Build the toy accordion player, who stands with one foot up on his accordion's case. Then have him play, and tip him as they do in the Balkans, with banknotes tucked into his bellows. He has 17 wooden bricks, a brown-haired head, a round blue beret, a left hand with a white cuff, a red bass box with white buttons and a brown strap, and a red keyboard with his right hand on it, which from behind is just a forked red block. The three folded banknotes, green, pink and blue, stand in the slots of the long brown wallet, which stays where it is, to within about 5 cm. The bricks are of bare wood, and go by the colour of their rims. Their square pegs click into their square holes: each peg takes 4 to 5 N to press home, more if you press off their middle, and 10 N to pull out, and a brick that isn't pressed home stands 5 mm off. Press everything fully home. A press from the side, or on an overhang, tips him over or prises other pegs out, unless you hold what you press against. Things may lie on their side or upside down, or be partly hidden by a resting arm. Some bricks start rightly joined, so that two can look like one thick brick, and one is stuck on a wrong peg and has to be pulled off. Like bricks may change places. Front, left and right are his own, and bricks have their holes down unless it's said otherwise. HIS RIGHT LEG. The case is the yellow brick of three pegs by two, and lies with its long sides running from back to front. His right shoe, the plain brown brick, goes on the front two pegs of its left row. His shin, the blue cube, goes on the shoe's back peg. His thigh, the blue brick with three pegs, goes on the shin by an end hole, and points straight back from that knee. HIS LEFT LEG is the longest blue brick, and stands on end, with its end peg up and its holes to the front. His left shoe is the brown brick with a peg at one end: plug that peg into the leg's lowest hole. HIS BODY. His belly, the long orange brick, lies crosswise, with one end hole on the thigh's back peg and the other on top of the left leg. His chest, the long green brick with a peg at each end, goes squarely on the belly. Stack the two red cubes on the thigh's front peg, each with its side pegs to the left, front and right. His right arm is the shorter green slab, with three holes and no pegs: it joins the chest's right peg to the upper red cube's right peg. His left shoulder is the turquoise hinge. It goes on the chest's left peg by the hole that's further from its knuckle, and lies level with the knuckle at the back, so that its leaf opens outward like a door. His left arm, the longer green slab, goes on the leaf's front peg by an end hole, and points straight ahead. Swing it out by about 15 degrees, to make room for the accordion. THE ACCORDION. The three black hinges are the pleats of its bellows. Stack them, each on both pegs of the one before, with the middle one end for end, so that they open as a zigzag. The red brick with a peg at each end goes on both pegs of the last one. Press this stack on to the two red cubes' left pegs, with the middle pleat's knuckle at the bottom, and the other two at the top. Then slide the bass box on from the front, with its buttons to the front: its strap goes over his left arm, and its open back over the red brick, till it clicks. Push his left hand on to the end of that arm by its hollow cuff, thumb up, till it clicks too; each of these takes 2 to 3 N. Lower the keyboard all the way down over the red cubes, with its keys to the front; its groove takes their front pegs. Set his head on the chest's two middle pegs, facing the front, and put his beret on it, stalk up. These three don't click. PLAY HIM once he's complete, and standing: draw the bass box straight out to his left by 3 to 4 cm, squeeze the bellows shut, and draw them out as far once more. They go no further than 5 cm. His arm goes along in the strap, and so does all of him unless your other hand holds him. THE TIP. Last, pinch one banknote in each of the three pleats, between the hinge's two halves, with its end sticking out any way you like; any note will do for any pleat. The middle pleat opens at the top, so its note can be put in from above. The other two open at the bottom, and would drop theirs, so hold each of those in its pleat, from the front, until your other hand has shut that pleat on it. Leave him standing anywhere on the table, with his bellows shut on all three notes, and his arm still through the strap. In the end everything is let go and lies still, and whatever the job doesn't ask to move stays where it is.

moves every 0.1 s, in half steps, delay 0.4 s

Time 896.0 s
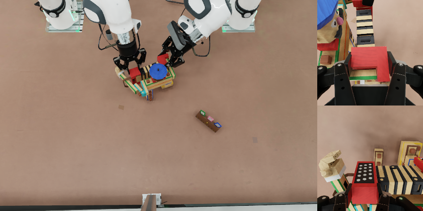C571 R478714361509596475593501537045e390601449 L508716373433570476467502594057e605599453

R523490501499502493490 L470490514501506504490
R523490501497500494490 L470490514501506504490
R518492502496502496490 L475492512501506504490
R513492502497502497490 L481494512
R513492502 L482494510
